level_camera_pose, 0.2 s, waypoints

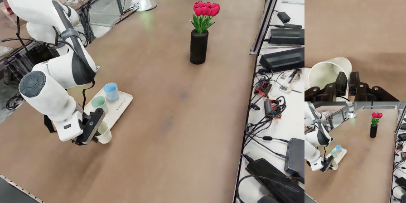R -308 622 376, 6 99 14, -40 15 -90, 4. Camera 735, -9 75 66, 99 12 0
R423656344506599514460515410004

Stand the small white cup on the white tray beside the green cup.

R423655345506599514460515410000
